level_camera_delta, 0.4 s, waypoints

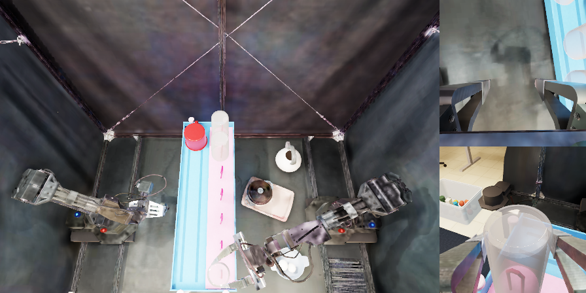R -12 812 -4, -89 22 -39, -41 -2 91, 56. L -279 1130 253, 28 89 36, 96 -23 -18, 62. Camera 1213, -1 90 43, 100 1 0

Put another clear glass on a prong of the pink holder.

R500511497500500500484 L500500500500500500500
